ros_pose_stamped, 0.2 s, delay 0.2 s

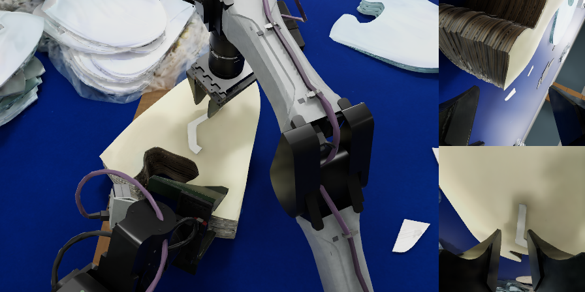R 424 39 135, 12 8 -99, -75 -65 -14, 32. L 224 27 113, 76 -34 -55, 50 -23 83, 87. Camera 1 0 711, 50 3 -86, 1 -100 -2
right_pose: {position: {x: 0.4243, y: 0.0395, z: 0.1355}, orientation: {x: -0.907, y: 0.415, z: -0.036, w: 0.060}}
right_gripper: {position: 0.0321}
left_pose: {position: {x: 0.2244, y: 0.0271, z: 0.1134}, orientation: {x: 0.741, y: 0.477, z: 0.260, w: 0.395}}
left_gripper: {position: 0.0870}

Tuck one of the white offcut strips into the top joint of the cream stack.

right_pose: {position: {x: 0.4238, y: 0.0386, z: 0.1354}, orientation: {x: -0.908, y: 0.414, z: -0.037, w: 0.056}}
right_gripper: {position: 0.0310}
left_pose: {position: {x: 0.2301, y: 0.0248, z: 0.1248}, orientation: {x: 0.727, y: 0.475, z: 0.271, w: 0.416}}
